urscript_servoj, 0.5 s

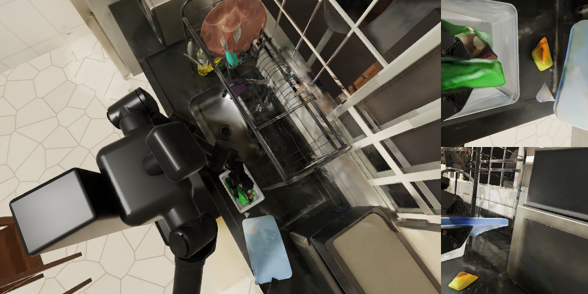R joints 48 -47 -53 -64 -58 60 91, 156 -577 251, 78 59 -22, -5 -29 -96, 11. L joints -17 5 -62 -100 -24 56 -56, 233 -198 77, -14 -59 -80, -99 7 12, 36. Camera 118 -183 1310, 12 21 -97, 87 -49 0
servoj([0.8319, -0.8180, -0.9201, -1.1209, -1.0117, 1.0483, 1.5921]) # right
rq_move(229) # right
servoj([-0.3038, 0.0829, -1.0797, -1.7404, -0.4240, 0.9731, -0.9800]) # left
rq_move(165) # left

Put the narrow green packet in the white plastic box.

rq_move(255) # right
servoj([-0.2930, 0.0799, -1.0694, -1.7074, -0.4136, 0.9483, -0.9629]) # left
rq_move(129) # left
